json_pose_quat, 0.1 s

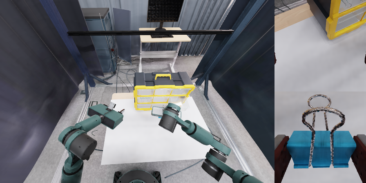R 535 -170 155, 32 -8 -95, -21 -98 1, 40. L 529 112 266, 68 -35 -64, -46 -89 0, 62. Base. Camera 261 -2 754, 63 0 -78, 0 -100 0
{"right": {"position": [0.535, -0.170, 0.155], "rotation": [0.021, 0.981, -0.103, 0.163], "gripper": 0.040}, "left": {"position": [0.529, 0.112, 0.266], "rotation": [0.101, 0.880, -0.213, 0.412], "gripper": 0.062}, "base": [0.000, 0.000, 0.000]}

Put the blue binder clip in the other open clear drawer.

{"right": {"position": [0.539, -0.178, 0.178], "rotation": [0.011, 0.986, -0.038, 0.164], "gripper": 0.028}}
